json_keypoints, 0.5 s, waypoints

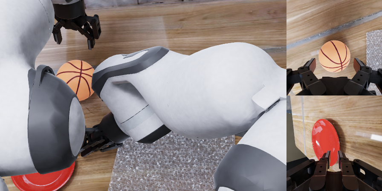R 460 173 67, -6 73 -68, 6 -68 -73, 17. L 717 173 177, -6 3 -100, -33 -94 -1, 79. Camera 43 74 894, 56 -7 -83, -12 -99 0
{"right": {"points": [466.6, 85.8, 148.7, 458.8, 186.0, 80.6, 461.0, 160.9, 53.5]}, "left": {"points": [725.1, 169.9, 296.3, 701.0, 126.8, 176.3, 733.7, 220.1, 176.9]}}

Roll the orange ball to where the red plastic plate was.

{"right": {"points": [472.6, 92.7, 126.9, 463.8, 195.5, 62.0, 466.2, 167.0, 30.5]}, "left": {"points": [725.1, 170.0, 296.4, 701.0, 126.7, 176.5, 733.8, 220.1, 177.0]}}
